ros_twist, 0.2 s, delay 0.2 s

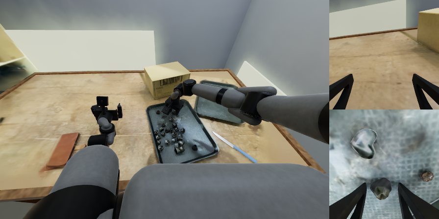R 555 -4 14, -1 -2 -100, 58 81 -2, 47. L 502 355 131, 98 15 -12, 13 -98 -15, 89. Base. Camera 64 62 550, 69 0 -72, 0 -100 0

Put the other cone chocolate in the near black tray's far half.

right_twist: {linear: {x: -0.074, y: -0.035, z: 0.124}, angular: {x: 0.00, y: -0.11, z: 0.41}}
right_gripper: {position: 0.048}
left_twist: {linear: {x: 0.000, y: 0.000, z: 0.000}, angular: {x: 0.00, y: 0.00, z: 0.00}}
left_gripper: {position: 0.089}
cmd_vel: {linear: {x: 0.000, y: 0.000}, angular: {z: 0.00}}
